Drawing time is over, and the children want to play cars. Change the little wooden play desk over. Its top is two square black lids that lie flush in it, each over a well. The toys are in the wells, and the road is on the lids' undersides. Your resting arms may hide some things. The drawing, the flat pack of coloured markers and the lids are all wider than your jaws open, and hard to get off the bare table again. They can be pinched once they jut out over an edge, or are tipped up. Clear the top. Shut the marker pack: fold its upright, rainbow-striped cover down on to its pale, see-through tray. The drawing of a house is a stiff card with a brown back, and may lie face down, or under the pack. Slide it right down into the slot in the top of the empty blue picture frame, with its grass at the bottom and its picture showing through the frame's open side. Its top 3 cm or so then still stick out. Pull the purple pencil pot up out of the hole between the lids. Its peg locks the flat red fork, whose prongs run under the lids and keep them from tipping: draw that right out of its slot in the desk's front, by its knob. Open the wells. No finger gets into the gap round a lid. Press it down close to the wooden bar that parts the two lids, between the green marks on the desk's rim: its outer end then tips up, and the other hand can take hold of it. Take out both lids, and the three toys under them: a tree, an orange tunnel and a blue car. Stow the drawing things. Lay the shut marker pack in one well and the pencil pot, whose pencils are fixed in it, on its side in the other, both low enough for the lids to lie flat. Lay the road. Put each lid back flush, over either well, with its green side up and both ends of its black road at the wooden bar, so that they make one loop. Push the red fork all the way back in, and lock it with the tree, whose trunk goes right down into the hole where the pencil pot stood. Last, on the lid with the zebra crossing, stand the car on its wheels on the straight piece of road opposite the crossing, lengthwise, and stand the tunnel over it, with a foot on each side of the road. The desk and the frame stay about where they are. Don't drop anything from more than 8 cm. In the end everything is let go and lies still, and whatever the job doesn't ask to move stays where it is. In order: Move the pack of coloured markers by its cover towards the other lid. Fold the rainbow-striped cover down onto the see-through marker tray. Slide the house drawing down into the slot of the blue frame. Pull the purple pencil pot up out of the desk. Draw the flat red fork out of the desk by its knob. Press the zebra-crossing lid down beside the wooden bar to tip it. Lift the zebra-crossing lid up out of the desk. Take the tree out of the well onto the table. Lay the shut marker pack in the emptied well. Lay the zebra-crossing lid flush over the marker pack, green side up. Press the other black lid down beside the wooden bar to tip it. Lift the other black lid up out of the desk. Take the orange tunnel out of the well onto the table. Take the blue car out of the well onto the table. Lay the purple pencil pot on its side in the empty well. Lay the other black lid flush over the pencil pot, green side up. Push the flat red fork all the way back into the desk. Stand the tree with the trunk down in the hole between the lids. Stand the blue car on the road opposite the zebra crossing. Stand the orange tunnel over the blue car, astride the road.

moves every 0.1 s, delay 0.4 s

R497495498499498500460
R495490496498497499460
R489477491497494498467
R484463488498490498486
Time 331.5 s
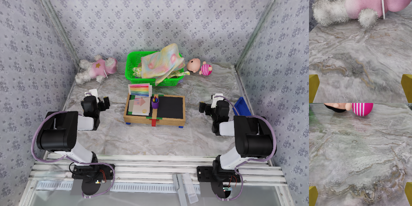C556 R574705387511542590599493491093 L410701390479547586597502523093

R478457483497486497493
R474459479495484497500
R464467486490478496500
R455473495486472495500
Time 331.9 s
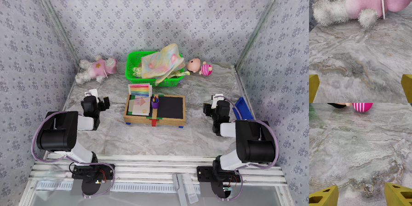C556 R574703384510546588599492492044 L410701390479547586597502523093

R443474508483465494500
R435476513482460493500
R430479511482457494500
R429480505483455495500
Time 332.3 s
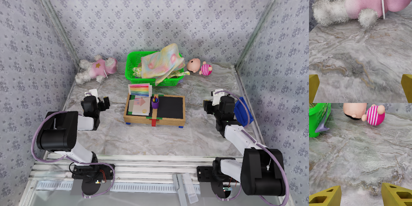C556 R567689380499546589599490507041 L410701390479547586597502523093

R430479496484455498500
R430477490485455500500
R431477482486455503500
R432476477487455505500
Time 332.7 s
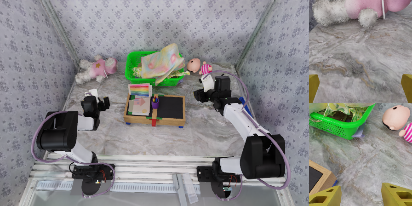C556 R549678388472559576590487543041 L410701390479547586597502523093

R435476470487457507500
R438475465487458509500
R440481467487461511500
R441486472487464512500
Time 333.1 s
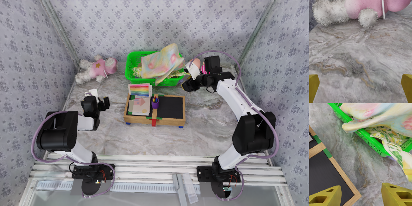C556 R529669392446566552564492576041 L410701390479547586597502523093

R440504485487471511500
R440517496488476510500
R450522497489482508500
R461519496490486507500
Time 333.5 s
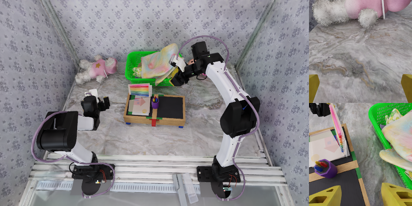C556 R511661389428565523531500595041 L410701390479547586597502523093

R479507490492491506500
R490497488494494505500
R495493487495496505500
R496493488495496504500
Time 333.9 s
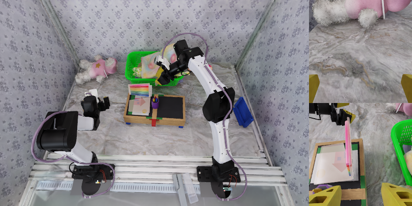C556 R494667393420561503509508599041 L410701390479547586597502523093

R496493489496496504500
R496494489496496504500
R496497491496497503500
R497500494497498502500
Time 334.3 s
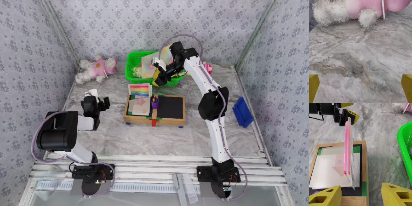C556 R491669393420559498506511599041 L410701390479547586597502523093

R498501496
R498502499
R499503500
R500503500
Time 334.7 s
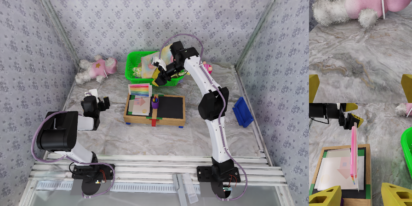C556 R490667391418557496503512599041 L410701390479547586597502523093

R500503501
R501503501
R501502501
R501502501
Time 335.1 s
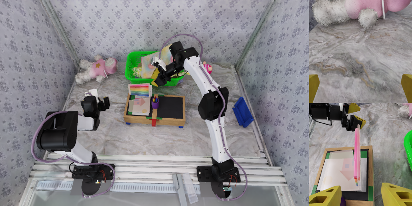C556 R490667391417556494502513599041 L410701390479547586597502523093

R501502500
hold
hold
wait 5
R500498501
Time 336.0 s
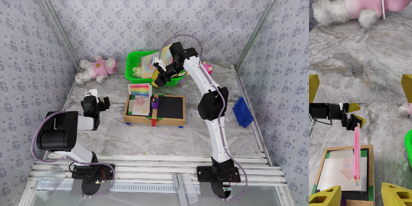C556 R490667390417556494502514599041 L410701390479547586597502523093

R500498501
R496502499
R492505498
R486509497
R482503499504501501500
R483496501506502502500
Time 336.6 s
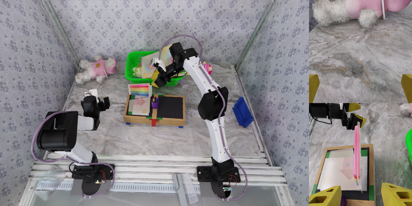C556 R490668390417556493502515599041 L410701390479547586597502523093

R485489504507502502500
R488484506508503502500
R490482506508503502500
R491485505507503502500
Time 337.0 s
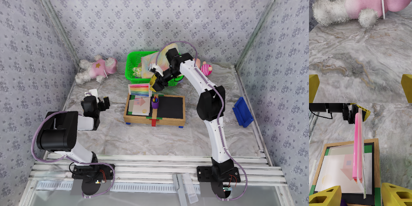C556 R486676388419557489501520598041 L410701390479547586597502523093

R493485504507503501500
R493484504507503501500
R492483504507503502500
R493482504507502502500
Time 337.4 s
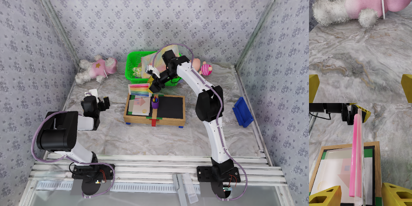C556 R483678388418557489500519598041 L410701390479547586597502523093

R495481505506502502500
R497480505507502502500
R498480506506503502500
R498480506506503502500
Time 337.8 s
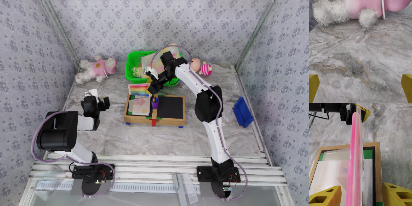C556 R481680387418557489501519598041 L410701390479547586597502523093

R498480505506502501500
R499482504506502501500
R499485503505501501500
R499489503504501501500
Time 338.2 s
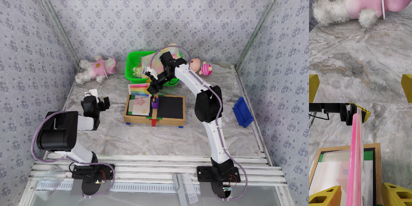C556 R480680388418557490501519598041 L410701390479547586597502523093

R499495502
hold
hold
R500501500500500500460
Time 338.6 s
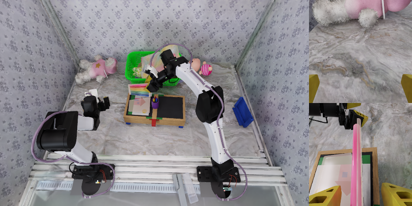C556 R480676388418556494502515599041 L410701390479547586597502523093

R500501500500500500460
R500501500499500500484
hold
hold
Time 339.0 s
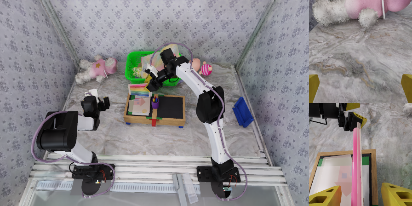C556 R480675389418556495503513599029 L410701390479547586597502523093

hold
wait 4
R500502500
R500503500
R500503500
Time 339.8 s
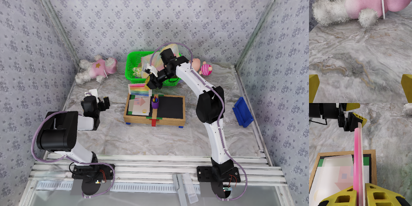C556 R480675389418556495503513599005 L410701390479547586597502523093

R500504499
R501505499
R501505499
R501505499
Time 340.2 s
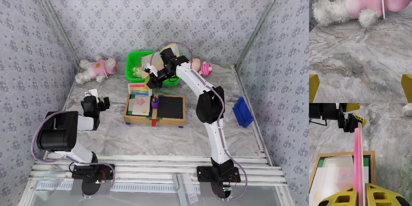C556 R480674389417556495503512599005 L410701390479547586597502523093

R501505499
R500504499
R500504499
R500504500
R500504500
R500504500
R500503500
R500503500
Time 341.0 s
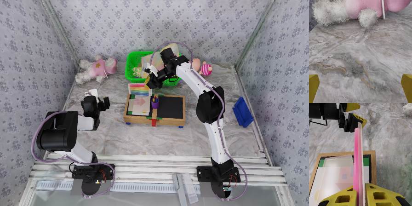C556 R480674389417556495503513599005 L410701390479547586597502523093

R500502500
hold
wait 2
R496496499
R492492499
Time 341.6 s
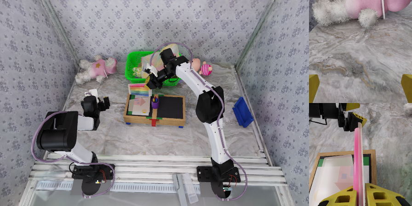C556 R480675389418556495503514599005 L410701390479547586597502523093

R484481499500499502496
R477471498500499503496
R484455494496497511496
R495444489491496519496
R516441485486495524496
R531437485485496527496
R552439486488501523496
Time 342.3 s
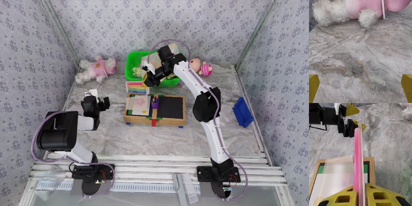C556 R475671390417555495502513599005 L410701390479547586597502523093

R563435484494504520496
R568437477498506517496
R567446471499507514496
R566460463497508513496
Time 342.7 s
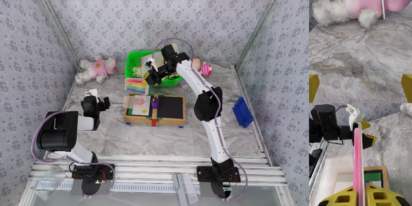C556 R480665388409540486499533595005 L410701390479547586597502523093

R564469459495509512496
R559478456496509510496
R554482456498510509496
R544497472507508498496
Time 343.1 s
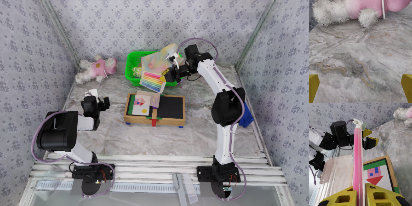C556 R502654384404529494507543590005 L410701390479547586597502523093

R535511490515505487496
R532526509523502475496
R534539519526500466496
R532540520523499468496
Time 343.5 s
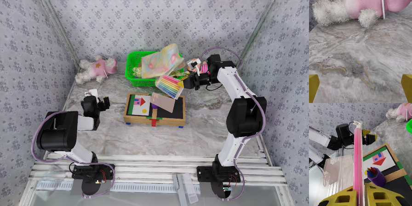C556 R522653375403524506518551584005 L410701390479547586597502523093

R528540520519499473496
R519536513513499482496
R512531509510499489496
R507524505507499494496
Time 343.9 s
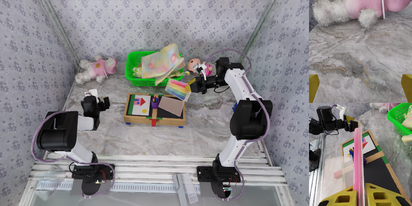C556 R531662377411542514530532590005 L410701390479547586597502523093

R505516504506499497496
R504508504506499498496
R503504503505499498496
R503503502504499499496
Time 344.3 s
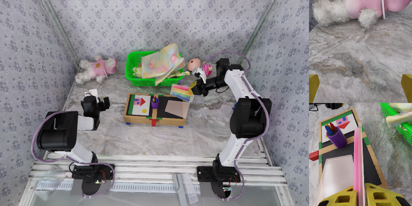C556 R536673380419556518534520592005 L410701390479547586597502523093

R503502501504499499496
R503502501504499499496
R503502501504499499496
R503502501504500499496
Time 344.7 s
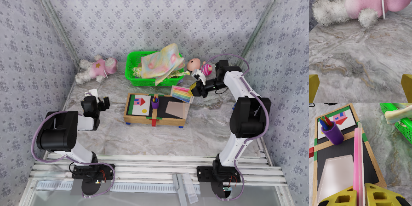C556 R536675380419556518534518592005 L410701390479547586597502523093

R503501500503500499496
R502499500
R501498500
R501498500
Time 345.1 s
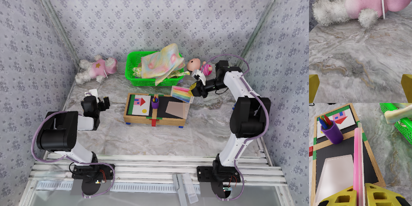C556 R537676380419556519533517593005 L410701390479547586597502523093

hold
hold
hold
hold
hold
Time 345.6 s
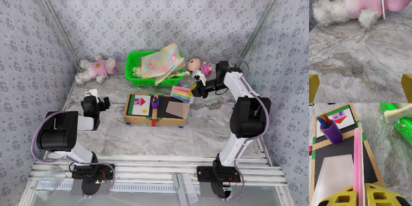C556 R537676380419556519533516593005 L410701390479547586597502523093

hold
R501499500500500499540
R501499500499500499540
R500499499499500500540
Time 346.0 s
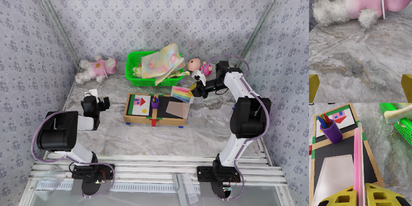C556 R537676380419556519533515593005 L410701390479547586597502523093

R499497499499500501517
R498497499499500502509
R498497499
R498497499
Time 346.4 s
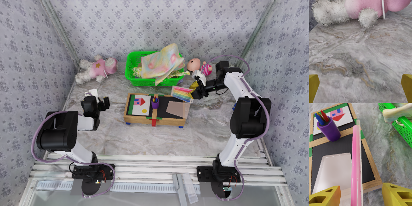C556 R538677381421558520533513593047 L410701390479547586597502523093

R498497499
R494497498498499497500
R490497497496498492500
R481496495493496480500
R473500492489495470500
R473507484486496468500
R481518477482499469500
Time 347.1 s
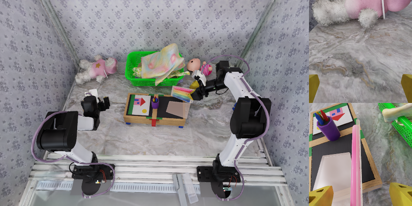C556 R538677381421558520533512594059 L410701390479547586597502523093

R494526468482503476500
R500523464486505483500
R500522461489505489500
R500523455490504490500
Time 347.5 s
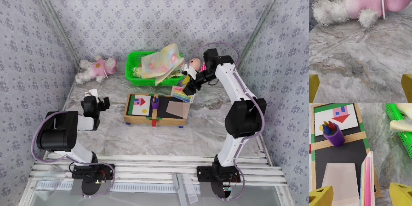C556 R527669380434574515527504596059 L410701390479547586597502523093

R500529459491504491500
R498530466494504493500
R495528473498503495500
R493527478501503497500
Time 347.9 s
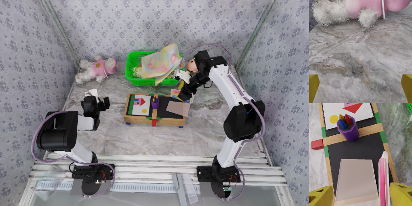C556 R523671370442581509527509596059 L410701390479547586597502523093

R492529485502503498500
R493532489502503498500
R494529496503503498500
R495526499504502498500
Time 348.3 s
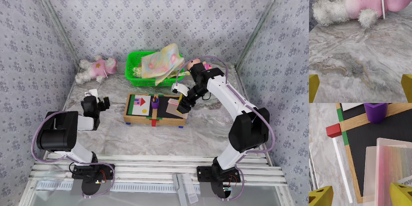C556 R522679356447584502529516594059 L410701390479547586597502523093

R497519503504502498500
R497515504504502498500
R499508504503502498500
R500503503502501498500
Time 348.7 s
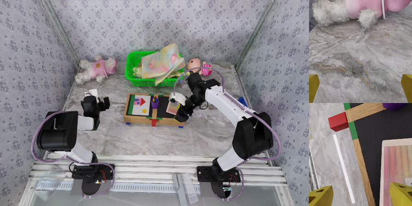C556 R520688350447585501530517594059 L410701390479547586597502523093

R505488502
R509475502
R510468502
R512469500501501499500
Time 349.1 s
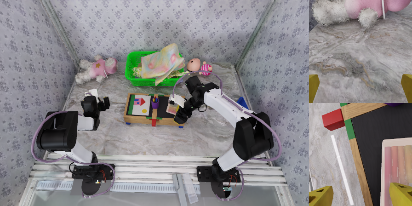C556 R519691351447585503530515594059 L410701390479547586597502523093

R510484495
R507495493498500497500
R503500494498499498500
R502500497
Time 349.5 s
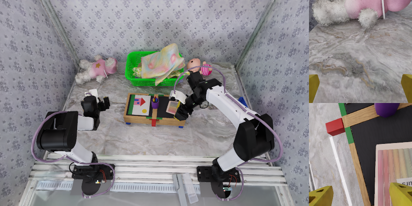C556 R520683353446584506531513594059 L410701390479547586597502523093

R502499498
R501499498
hold
hold
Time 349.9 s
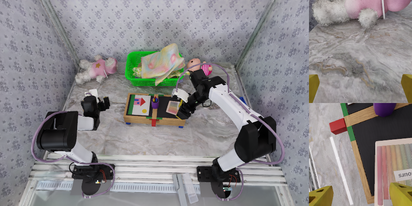C556 R522681352447584506532514594059 L410701390479547586597502523093

hold
hold
hold
hold
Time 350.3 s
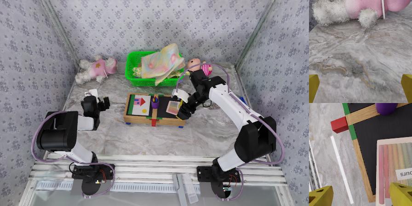C556 R522681351447585505532514594059 L410701390479547586597502523093

R498504502501504497494 L503495505499501499460
R495508502502507495494 L505491509498501499460
R489514503504516493500 L511478518496503498460
R483520505506523492500 L517463525496504497460
